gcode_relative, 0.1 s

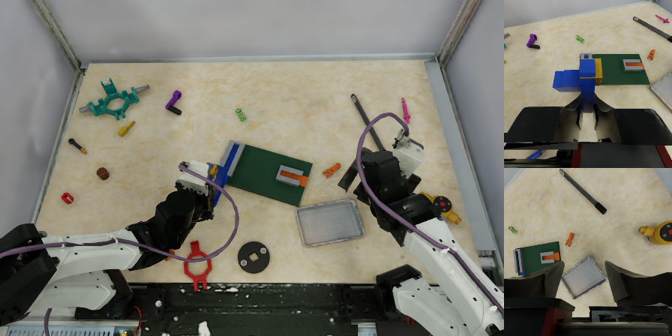R 247 -266 125, 73 -16 -66, -42 -87 -25, 86. L 258 101 96, 89 -33 -31, -34 -94 2, 16. Camera -167 -35 953, 49 4 -87, 1 -100 -4

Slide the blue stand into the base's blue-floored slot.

T2 G91 G1 X1.7 Y-0.9 Z-2.1 A0.4 B0.2 C0.0 S0.0
